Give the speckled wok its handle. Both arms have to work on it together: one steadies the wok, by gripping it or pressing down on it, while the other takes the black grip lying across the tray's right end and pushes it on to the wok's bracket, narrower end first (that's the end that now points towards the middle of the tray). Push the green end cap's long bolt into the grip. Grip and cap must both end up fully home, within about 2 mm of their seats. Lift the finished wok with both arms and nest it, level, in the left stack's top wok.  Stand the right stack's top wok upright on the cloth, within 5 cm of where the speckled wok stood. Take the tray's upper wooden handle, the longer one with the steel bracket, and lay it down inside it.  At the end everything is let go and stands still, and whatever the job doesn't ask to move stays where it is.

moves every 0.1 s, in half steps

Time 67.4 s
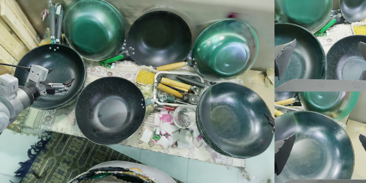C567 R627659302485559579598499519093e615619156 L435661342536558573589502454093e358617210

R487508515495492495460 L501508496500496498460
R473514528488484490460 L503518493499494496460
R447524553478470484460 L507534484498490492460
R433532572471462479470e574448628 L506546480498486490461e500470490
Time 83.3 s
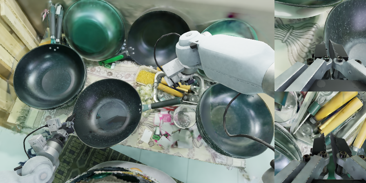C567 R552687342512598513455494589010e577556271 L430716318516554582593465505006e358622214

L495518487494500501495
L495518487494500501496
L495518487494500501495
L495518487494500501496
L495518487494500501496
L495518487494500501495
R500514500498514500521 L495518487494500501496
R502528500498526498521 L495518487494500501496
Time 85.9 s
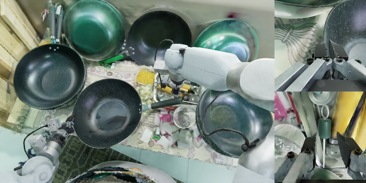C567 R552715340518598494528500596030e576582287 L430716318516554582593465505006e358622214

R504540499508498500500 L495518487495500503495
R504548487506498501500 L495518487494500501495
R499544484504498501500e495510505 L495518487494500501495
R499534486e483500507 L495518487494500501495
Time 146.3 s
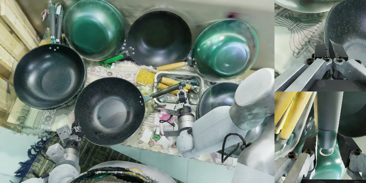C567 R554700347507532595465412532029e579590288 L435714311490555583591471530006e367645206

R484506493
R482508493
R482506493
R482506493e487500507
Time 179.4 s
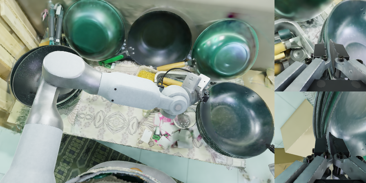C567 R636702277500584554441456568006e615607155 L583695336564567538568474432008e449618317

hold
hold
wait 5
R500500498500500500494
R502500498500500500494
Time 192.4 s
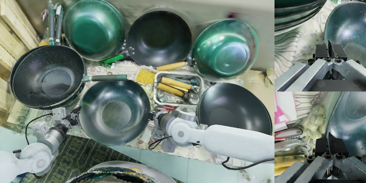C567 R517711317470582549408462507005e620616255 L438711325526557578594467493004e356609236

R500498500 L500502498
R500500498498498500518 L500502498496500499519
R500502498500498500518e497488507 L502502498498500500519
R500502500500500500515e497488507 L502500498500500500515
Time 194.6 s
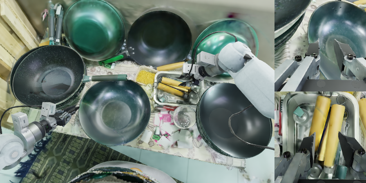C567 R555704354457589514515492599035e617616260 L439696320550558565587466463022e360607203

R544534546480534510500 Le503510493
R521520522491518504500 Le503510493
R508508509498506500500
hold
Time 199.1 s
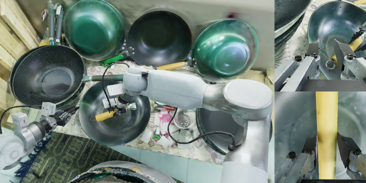C567 R473720319463592489468499595028e577615291 L439696320550558565587466463022e360608203

R496536499
R498520500498500500519
R498506498498500500518
R498498498500500500515
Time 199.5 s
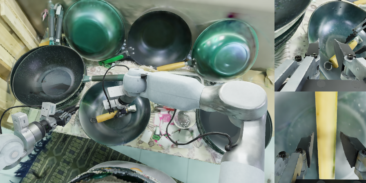C567 R473723319463592488468499595043e576618291 L439696320550558565587466463022e360608203

R498498498500500500505
hold
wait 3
R509478502
R517458505
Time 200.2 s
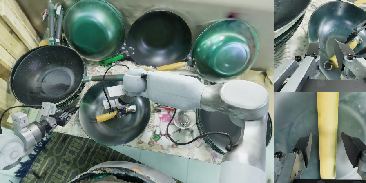C567 R474721319463592488468499595045e577615290 L439696320550558565587466463022e360608203

R541424510
R558400507
R574394502
R580402490
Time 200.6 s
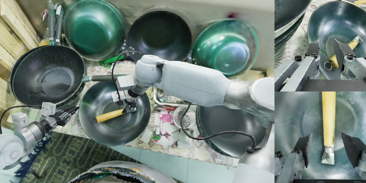C567 R486702320463592488468499595045e588604286 L439696320550558565587466463022e360608203

R563430490
R542450494
R519476492
R506492499e503484495
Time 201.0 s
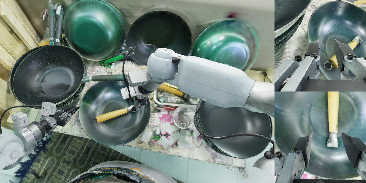C567 R494693319463592488468499595045e595598280 L439696320550558565587466463022e360608203

Re498488500
hold
hold
hold
hold
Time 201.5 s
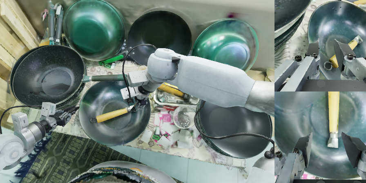C567 R494693318463592488468499595045e595596280 L439696320550558565587466463022e360608203

R516498509500506498460
R534496518499510494460
R566494536497522486466
R587492550497530482485
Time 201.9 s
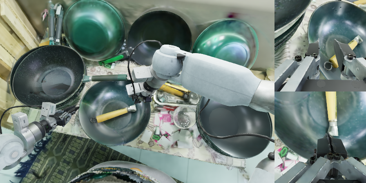C567 R503693323468594491478502598001e596594279 L439696320550558565587466463022e360608203

R608490562496536478500e505452485
R619488568495540476500e496444489
R629488574497540472500
R628492570495542474500
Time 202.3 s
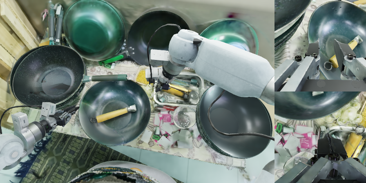C567 R527691336482598494507507599000e596585277 L439696320550558565587466463022e360608203

R627504567497542474500
R630514562497542474500e469470510
R629528554495542474500e461476518
R637536552497540472500
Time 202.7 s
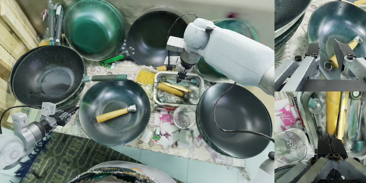C567 R552695348498600493537507593000e590582279 L439696320550558565587466463022e360608203

R623548543495538476500
R613554535496534478500e440508536
R589558525498524482500
R567558517499514486500
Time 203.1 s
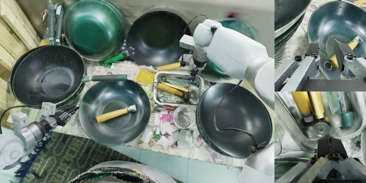C567 R572706354510599490556503583000e582585285 L439696320550558565587466463022e360608203

R533568504499508494500
R518572498
R509562494e484530513
R505550497e480522514
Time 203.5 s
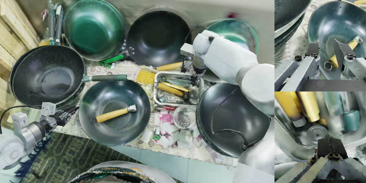C567 R575719354510599490558502582000e581592287 L439696320550558565587466463022e360608203

R510524500
R506508499
hold
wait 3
R504506499
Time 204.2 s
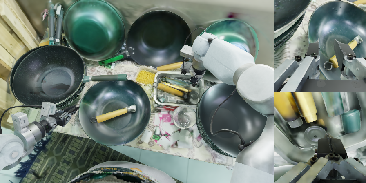C567 R576721354511599490558502582000e580594288 L439696320550558565587466463022e360608203

R506512501
R508514498
R506510499
R504510499e487500507
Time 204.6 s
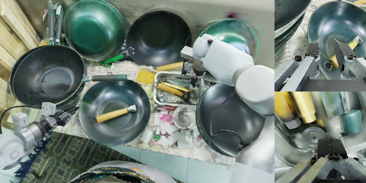C567 R576724354511599490558502581000e579595289 L439696320550558565587466463022e360608203

R504514499e483502507
R506514501
R502514502
R500516500
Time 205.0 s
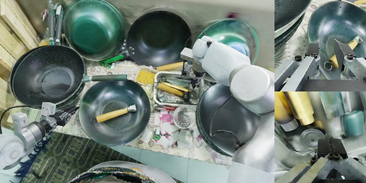C567 R577726354511599490558502581000e577596290 L439696320550558565587466463022e360608203

R500512500
R500510500
R500510500
R500510500
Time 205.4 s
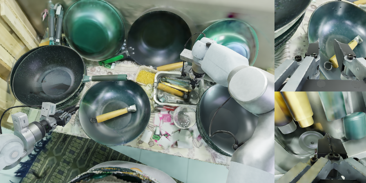C567 R577728354511599490558502581000e577598290 L439696320550558565587466463022e360608203

R500510500
R498508500e487502505
R498508500e487500505
R504506499
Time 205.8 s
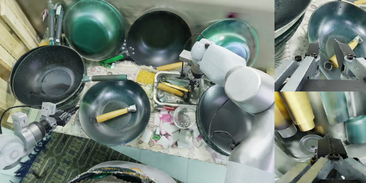C567 R577730354511599490558502582000e575599291 L439696320550558565587466463022e360608203

R504506501
R502508498
R500508500
R500504500
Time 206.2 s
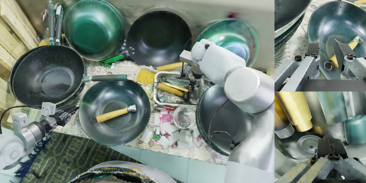C567 R577731354511599490558502581000e575599291 L439696320550558565587466463022e360608203

R500500500
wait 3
R502498498
R501496496
R502496491
R506498487
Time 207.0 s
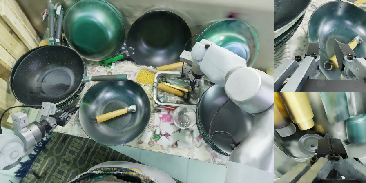C567 R577730353511599490558502582000e576598290 L439696320550558565587466463022e360608203

R505500485
R501500484
R500498488
R502498487
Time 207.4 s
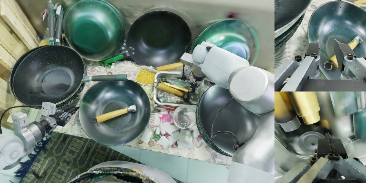C567 R578730350511599490558502582000e578596290 L439696320550558565587466463022e360608203

R502498487
R501500485e496486499
R500500488e494486499
R505498493
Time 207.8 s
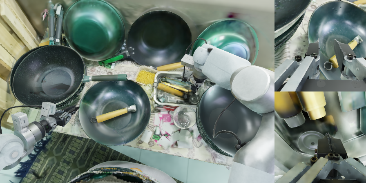C567 R578730348511599490558502581000e578594289 L439696320550558565587466463022e360608203

hold
hold
hold
R499480504
R495460507
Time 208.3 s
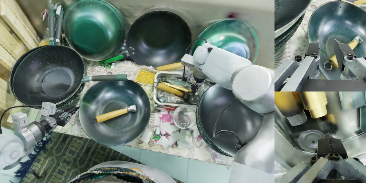C567 R578728348511599490558502582000e577592289 L439696320550558565587466463022e360608203

R484424509
R469400508
R452382505500500500540
R441376501500498500540
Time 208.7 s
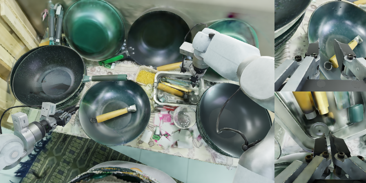C567 R571707349511599489558502581017e574578286 L439696320550558565587466463022e360608203

R429392492500498500537
R421408483500500500518
R435438478500498500507e449440481
R460456485
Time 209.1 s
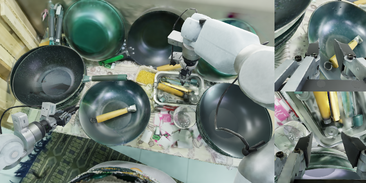C567 R557691347511599490558502582044e566565281 L439696320550558565587466463022e360608203

R486482491
R497494496
R501500496
R502500498
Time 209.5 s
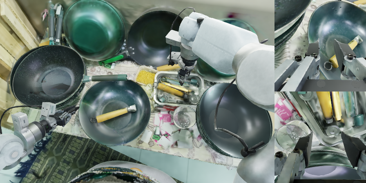C567 R556689346511599490557502582044e564562281 L439696320550558565587466463022e360608203

hold
hold
hold
hold
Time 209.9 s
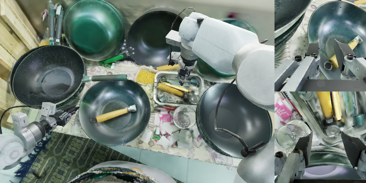C567 R556689346511599490557502582044e564562281 L439696320550558565587466463022e360608203

hold
hold
hold
hold
